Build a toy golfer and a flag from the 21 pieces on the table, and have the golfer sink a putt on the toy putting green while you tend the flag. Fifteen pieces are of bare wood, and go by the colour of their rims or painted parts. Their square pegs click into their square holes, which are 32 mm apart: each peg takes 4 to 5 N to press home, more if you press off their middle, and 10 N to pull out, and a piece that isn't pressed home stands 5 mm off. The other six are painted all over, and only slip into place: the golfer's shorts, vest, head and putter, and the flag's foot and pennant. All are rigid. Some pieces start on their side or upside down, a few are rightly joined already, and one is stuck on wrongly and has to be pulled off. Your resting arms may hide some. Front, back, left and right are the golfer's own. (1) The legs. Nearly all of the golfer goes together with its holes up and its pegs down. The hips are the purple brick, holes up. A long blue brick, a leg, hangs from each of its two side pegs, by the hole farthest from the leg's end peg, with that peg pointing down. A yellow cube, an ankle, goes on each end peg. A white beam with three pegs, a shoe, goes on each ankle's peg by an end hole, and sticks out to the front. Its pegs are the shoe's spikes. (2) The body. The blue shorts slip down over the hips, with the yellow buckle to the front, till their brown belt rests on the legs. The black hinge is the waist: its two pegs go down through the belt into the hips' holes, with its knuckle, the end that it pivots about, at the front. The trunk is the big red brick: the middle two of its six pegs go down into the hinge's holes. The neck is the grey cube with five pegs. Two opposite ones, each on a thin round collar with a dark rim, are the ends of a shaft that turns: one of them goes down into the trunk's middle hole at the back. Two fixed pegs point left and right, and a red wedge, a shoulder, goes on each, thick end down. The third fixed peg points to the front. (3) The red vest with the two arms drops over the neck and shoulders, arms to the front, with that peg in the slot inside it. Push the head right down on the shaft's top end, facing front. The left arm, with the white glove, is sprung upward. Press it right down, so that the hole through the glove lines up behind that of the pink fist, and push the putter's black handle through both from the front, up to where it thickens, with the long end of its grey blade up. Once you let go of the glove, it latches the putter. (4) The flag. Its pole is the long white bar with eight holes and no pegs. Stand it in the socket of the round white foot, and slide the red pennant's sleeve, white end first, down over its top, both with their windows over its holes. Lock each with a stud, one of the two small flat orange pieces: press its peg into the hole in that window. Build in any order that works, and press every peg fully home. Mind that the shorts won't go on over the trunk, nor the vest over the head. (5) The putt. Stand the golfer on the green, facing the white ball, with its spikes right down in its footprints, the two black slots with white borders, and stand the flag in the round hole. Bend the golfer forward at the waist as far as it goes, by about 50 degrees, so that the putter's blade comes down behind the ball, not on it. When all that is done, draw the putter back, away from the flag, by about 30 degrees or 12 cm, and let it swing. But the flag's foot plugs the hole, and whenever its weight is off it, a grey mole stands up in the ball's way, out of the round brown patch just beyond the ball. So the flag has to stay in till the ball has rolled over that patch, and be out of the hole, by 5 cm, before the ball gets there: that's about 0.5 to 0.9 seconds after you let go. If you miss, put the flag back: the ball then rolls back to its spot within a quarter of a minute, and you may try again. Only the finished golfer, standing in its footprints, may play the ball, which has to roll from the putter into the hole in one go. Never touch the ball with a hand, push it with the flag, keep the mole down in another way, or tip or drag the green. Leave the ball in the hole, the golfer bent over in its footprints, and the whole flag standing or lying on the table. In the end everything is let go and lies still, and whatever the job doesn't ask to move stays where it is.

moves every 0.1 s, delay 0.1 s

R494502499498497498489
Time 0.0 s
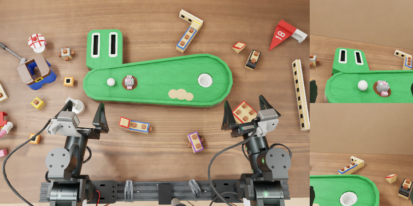C573 R561676308482501598598504518098 L449680308513506599597477489099

R488504498495494497489
R483504497494491495494
R481498497495489494500
R475494494495486493489
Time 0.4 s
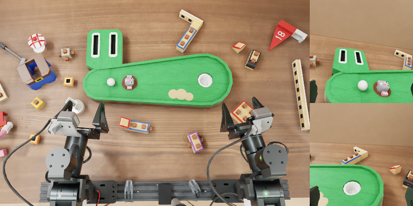C573 R558681308477511597597503523088 L449680308513506599597477489099

R470495491494483492489
R467498489493480491483
R468497487493480491488
R468497485494479491494
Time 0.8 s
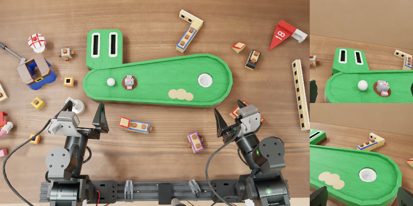C573 R550685305463525590593500538069 L449680308513506599597477489099

R468495484495478491500
R469495484495478492500
R468494484495477492500
R465492488496477493500
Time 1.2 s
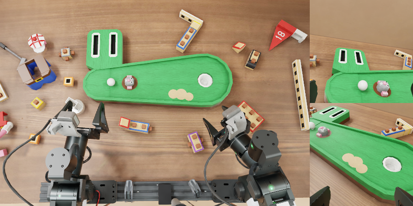C573 R540689300447542574580497559066 L449680308513506599597477489099

R463490493497477493500
R459494498496478493500
R457496503497478494500
R469493504499484497500
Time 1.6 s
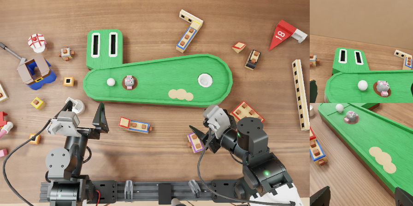C573 R528692298436554554564498577066 L449680308513506599597477489099

R469496504499486497500
R464498504500484497500
R464496505500485497500
R465504502499486497500
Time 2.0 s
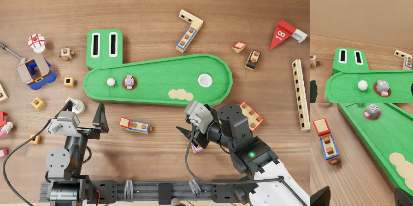C573 R520696298433561542553499585066 L449680308513506599597477489099

R463505501500485498500
R462506502500485497500
R463511499499486497500
R462512498500486498500
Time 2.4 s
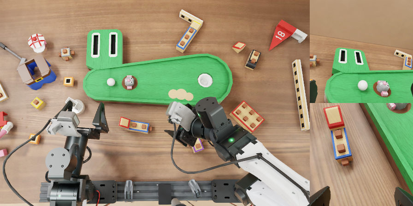C573 R510703298433569528540501592066 L449680308513506599597477489099

R462515497499486498500
R464514498500487498500
R466511499501489499500
R470506500502491501500
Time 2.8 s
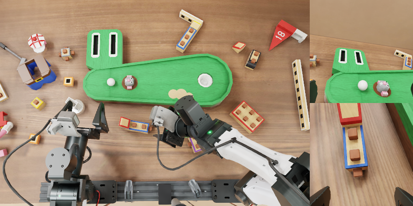C573 R501712296434574516528503596066 L449680308513506599597477489099

R474504501502493501500
R481498503502495502500
R482495505502496503500
R481493507503497504500
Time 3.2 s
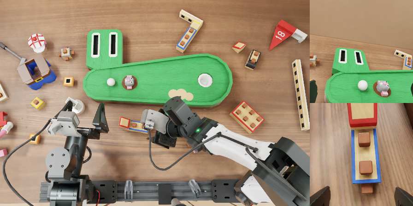C573 R496717295435575512522504598066 L449680308513506599597477489099

R479494507503497504500
R481495506503497503500
R482495506503498503500
R482495506503498503500
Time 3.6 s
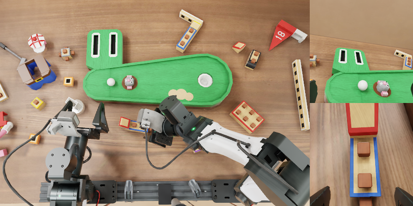C573 R492718296434574511520503598066 L449680308513506599597477489099

R482495507503498503500
R485494507503499503500
R488493506503500503500
R490492505502500502500
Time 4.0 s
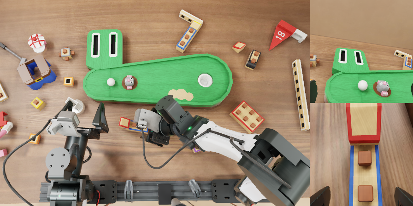C573 R490718296433574511518502598066 L449680308513506599597477489099

R491493505
R491493506
R491494505
R492494504
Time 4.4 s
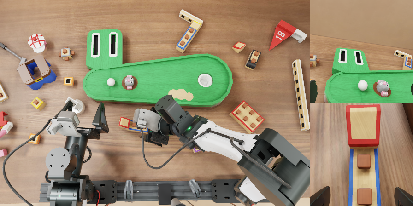C573 R490718296433574511518502598066 L449680308513506599597477489099

R492494504
R492494504
R492494504
R492494504
R492494504
R494495503
R497498502
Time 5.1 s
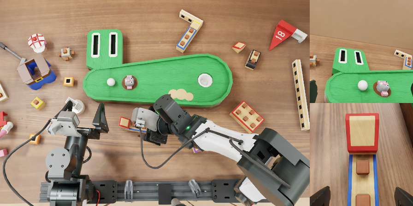C573 R488717297432573512518501598066 L449680308513506599597477489099

hold
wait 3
R493505502500499501500
R489509502
R487510502
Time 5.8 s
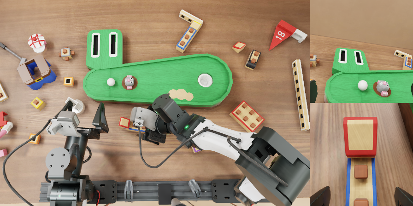C573 R486718298432573511518501598066 L449680308513506599597477489099

R490507501501499502500
R491504503
R493504502
R493505502
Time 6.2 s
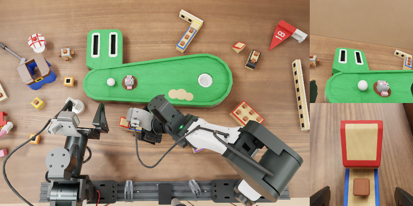C573 R483721298432572511517501599066 L449680308513506599597477489099

R492504502
R492504503
R494504502
R496502502
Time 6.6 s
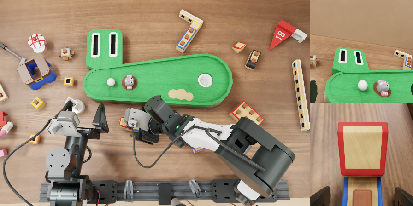C573 R481723298431572511516501599066 L449680308513506599597477489099

R498500502
R498499502
R498499502
R498499501
R498499501
R498498501
R499499502
R499499501
R499499502
R499499502
R499499501
R499498501
R499499502
R499498502
R499499501
R499498502
R499499501
R499499501
R499498502
R499499501
R499498501
R499499502
R499499501
R499499501
R499498501501500501460
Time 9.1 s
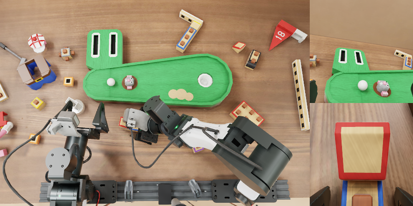C573 R481723298432572511517501599066 L449680308513506599597477489099

R499499502501500500460
R499499501501500501473
R499498501501500501488
R499499501500500501488
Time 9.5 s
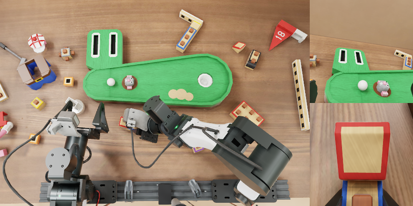C573 R481723298432572511517501599031 L449680308513506599597477489099

R499499501500500501488
R500483501501501501490 L509495503494504497487
R500468502502501501490 L518490506487509495487
R500468502503501502490 L516486505489508495493
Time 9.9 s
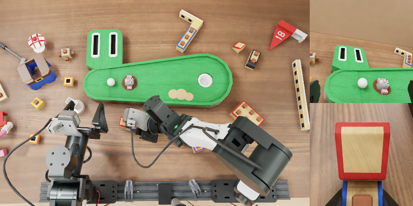C573 R482723298434575510517503598031 L451682309515515598596475489087

R500461507507503503490 L518477506491509494486
R505460509508506500490 L522478508489510493486
R514459512511511496490 L526477511485512492481
R517456517515514495490 L527476511484513491487
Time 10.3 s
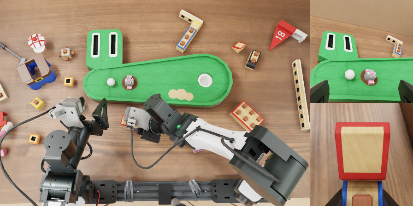C573 R485715298438577515522498598031 L457679311526530592593467485066

R522456520517517494490 L528475511484513490494
R526458522518519493490 L529473511485514490500
R528459523519521492490 L530473511485514490500
R529459525520521491490 L530473510485514490500
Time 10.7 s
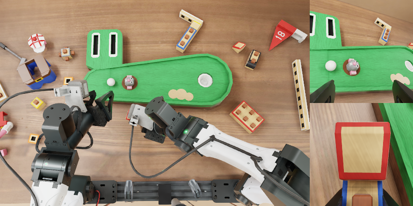C573 R492705301450580535534481592031 L465675314539548579588455483061

R530458525520522491490 L531473510485514489500
R531457525520522491490 L531473510485514489500
R532458525520522491490 L530475511484514489500
R533460524521522491490 L530476511485514489500
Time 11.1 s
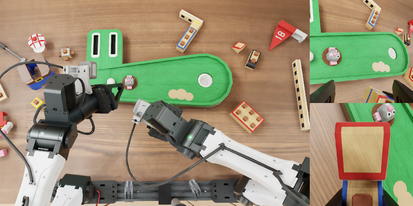C573 R501696305470578554546462580031 L473672317553561559581444485061

R534467523521522491490 L531479511486514489500
R535472522520522490490 L531484510485515489500
R536476522520522489490 L531487510485515489500
R535478522520522488490 L531488511485515488500
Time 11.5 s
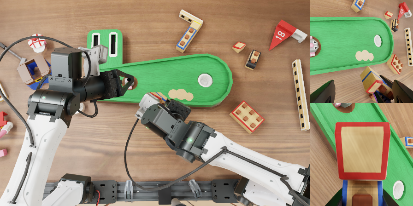C573 R511691310492571570553443563031 L481670321565566537574433490061

R535479521520522488490 L531488510486515488500
R537479520520523488490 L531488510486515488500
R533479517518520490490 L527488509489513490500
R528479515517517493490 L523488508493512491500
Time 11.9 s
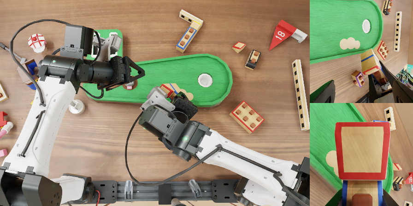C573 R520687315515559580554428543031 L489670324574566514567426498061

R525481514515515494490 L519488507495510491500
R524483512514514494490 L518489507495510492500
R528482513515516491490 L522491509491511491500
R533479515517519489490 L526492511488513490500
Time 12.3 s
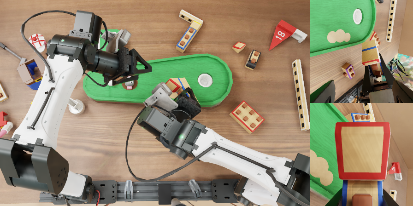C573 R525685317528548583552420529031 L494669325578563500563422503061

R526480512515515493490 L529493513487513488500
R516482508512509497490 L529494513488513487500
R509484504509505499490 L530496510492511488500
R507487503507504500490 L529497507497508489500
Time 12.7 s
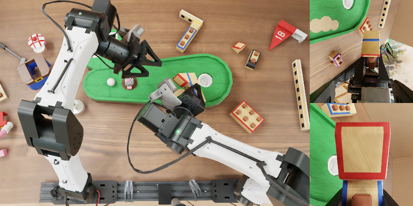C573 R529683319538540584549415518031 L500670328581556481558420513061

R506488503506503500490 L524497504498506491500
R506489502506503500490 L519496501499504493500
R505489502505503500490 L516498501500502494500
R505489502505503501490 L514499500501501495500
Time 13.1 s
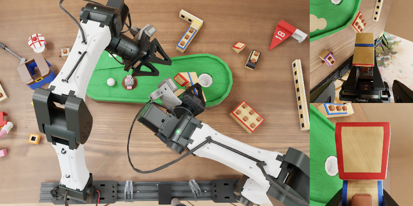C573 R529682319539538584549414516031 L507670328583550474554417512061

R505490503505503501490 L513501498499501496500
R506490502505502500490 L511502495497500497500
R505490502504502500490 L511501495497500497500
R506490502504502500490 L511500494497500497500
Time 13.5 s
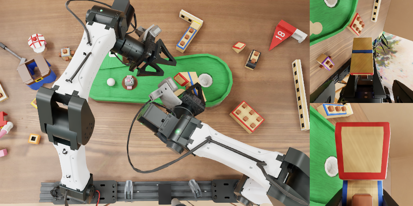C573 R529682319538538584550415516031 L510672328583549474553416511061

R506490502504502500490 L508496495498500497500
R506490502504502499490 L505494496
R506490502504502499490 L504492497
R506490502504502500490 L503493497
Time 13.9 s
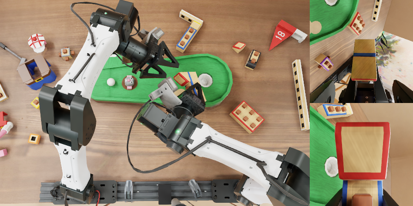C573 R529682319538538584550415516031 L512674328583549473553416513061

R505490502504502500490 L503492497
R505490502504502499490 L503492497
R506490502504502499490 L503492497
R506490502504502500490 L503492497
R506490502504502500490 L503492497
R506490502504502499490 L503492497
R505490502504502499490 L503492497
R505490502504502500490 L503493498
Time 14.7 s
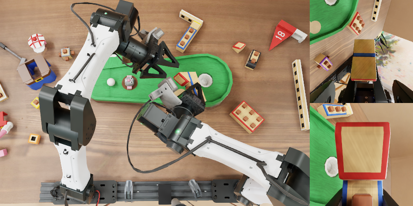C573 R529682319538538584550415516031 L512673328583548473553416513061

R506490502504502500490 L502493498
R506490502504502500490 L501495499
R506490502504502499490 L500495499
R505491502504502499490 L500496499
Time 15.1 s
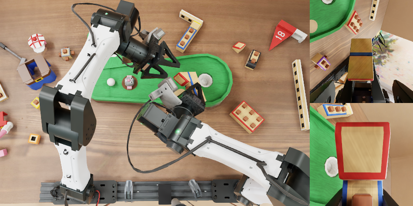C573 R529682319538538584550415516031 L513673327584547473551415513061

R505490502504502500490 L500496499
R506490502504502500490 L500496499
R506490502504502500490 L500496499
R506490502504502499490 L500496499
R505491501504502499490 L500496499
R505490502504502500490 L500498500
R506490502504502500490
R506490502504502500490
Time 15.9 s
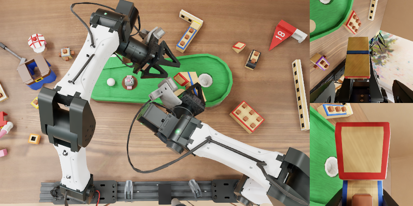C573 R529682319539538584550415516031 L513672327584547473551415513061

R506490502504502500490
R506490502504502499490
R507488502505503499490
R509485502507503499490
R507487502505503499490
R505491501504502500490
R504492501503502500490
R505492502503502500490
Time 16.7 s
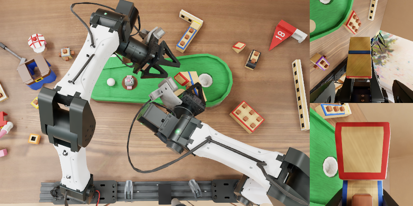C573 R529681319539537584549414515031 L513672327584547473551415513061

R505492502503502501490
R505492502503502501490
R504492502503502500490
R504492502503502501490
R504492502503502501490
R505493502503502500490
R504493502503502500490
R504493502503502500490
R504493502503502500490
R505493502503502500490
R505493502503502500490
R504493501503501500490
R504493501503501500490
R504493501503501500490
R504493501503501500490
R504493501503501500490
R504493501503501500490
R504493501503501500490
R504494501503501500490
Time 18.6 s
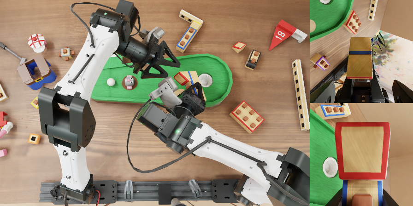C573 R529681320539537584550414514031 L513672327584547473551415513061

R504495500
R504497500
R504499499
R504499499
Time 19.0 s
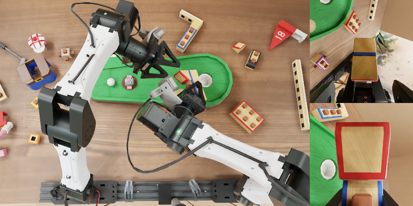C573 R529680320539535585550414512031 L513672327584547473551415513061

R504500499
R504500499 L506503497
R504500499 L511506495501499500500
R504500499 L513508491
R504500499 L508506487497498502500
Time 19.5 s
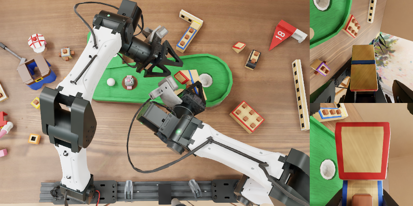C573 R529679320539535585550414512031 L516674328585546474550414509061

R504501499 L505501489497498502500
R503502499 L503499491498498502500
R503503500 L504501492498498502500
R502503500 L504503491498498502500
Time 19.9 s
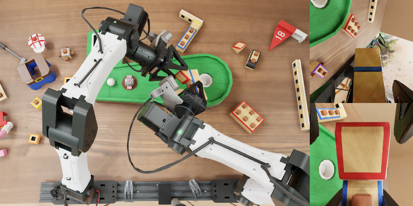C573 R530679320539535585551414511031 L519675326585546474550414510061

R502503499 L504503491498498502500
R502503499 L502501492498498503500
R502503499 L499499493499499502500
R502503499 L497498494
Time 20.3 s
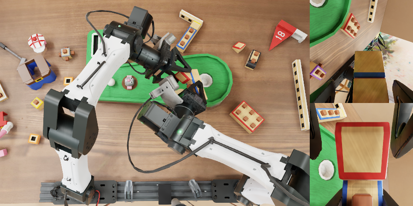C573 R530679320539534585551414511031 L521676325585546474550414511061

R502503499 L497498495
R502503499 L497498495
R502503499 L497498495
R502503499 L497498495
R502502499 L497498495
L497498496
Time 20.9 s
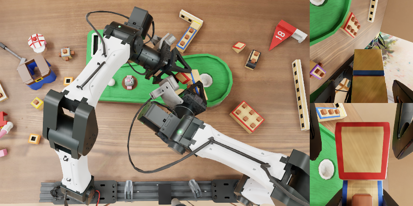C573 R530679320539535585550414512031 L521676325585546474550414511061

L498499498
hold
L499502499
L499502499
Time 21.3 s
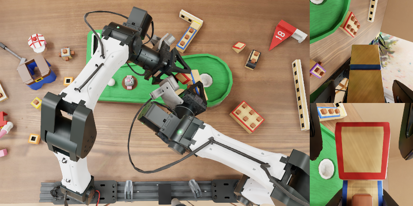C573 R530679320539535585550414512031 L520675324585547475551415511061

L499502499
L499502499
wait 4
L500500500499500500460
L500500500499500500460
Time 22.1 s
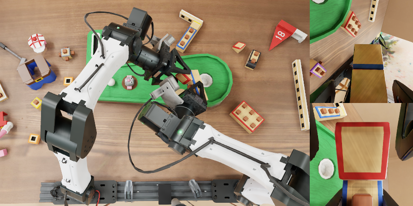C573 R530679320539535585550414512031 L520676324584547475551415511050

L500500500500500500481
L499502501499499501489
L499502501499499501489
L499501501499499501489
